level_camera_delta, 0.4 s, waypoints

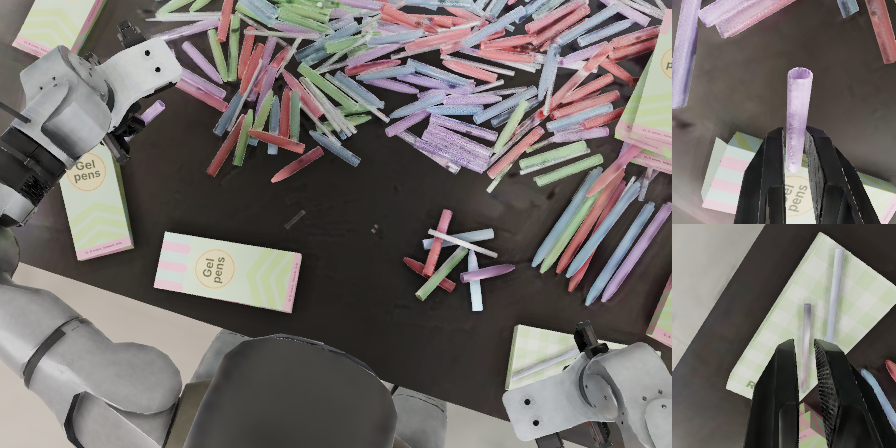R 243 876 -26, -2 100 -2, -36 1 93, 9. L -218 887 258, 14 99 9, 56 -1 -83, 10. Camera 951, 0 99 16, 100 0 0

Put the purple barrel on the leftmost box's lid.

R500500500500500500499 L480494495493486509490
